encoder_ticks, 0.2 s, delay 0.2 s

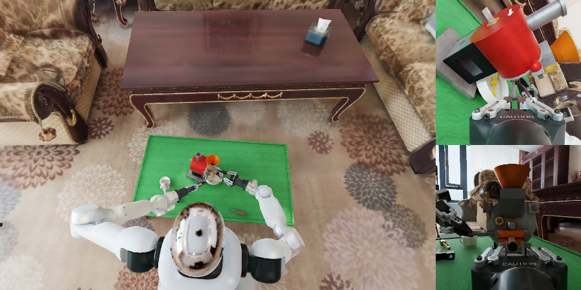R joints -40 62 -9 57 39 30 -55, 512 -23 300, 35 94 1, 94 -35 0, 27. L joints 24 -29 58 -102 -116 -11 15, 438 58 311, 60 -75 -30, -16 -47 87, 10. Camera -85 -34 1651, 51 2 -86, 8 -100 2
1595,2758,1947,2701,2489,2385,1425,27,2319,1716,2704,887,726,1925,2224,10

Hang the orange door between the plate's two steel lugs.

1595,2759,1950,2698,2485,2383,1422,28,2308,1698,2699,904,720,1938,2219,0
